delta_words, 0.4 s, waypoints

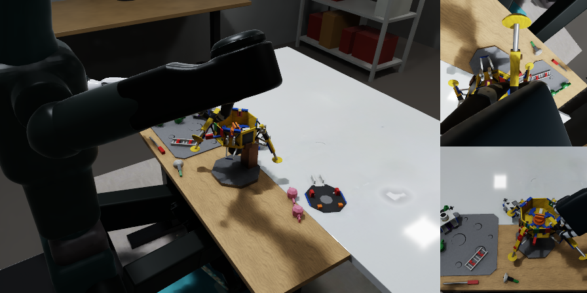R -25 496 809, -10 95 30, -92 -21 34, 11, tips -31 66 212, -23 95 206, -28 67 143, -46 80 131, -69 90 130. L -273 523 1022, 72 -21 -66, 69 19 69, 26, tips 7 71 218, 1 117 214, 16 74 153, 34 84 140, 58 94 142. Camera 747, 0 58 81, 100 1 0

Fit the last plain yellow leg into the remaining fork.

R right 40 down 51 near 30 tipnear 9 ccw 7 tipright 9 close 11i500500500m500500500 L right 0 open 8t500501500i500499500
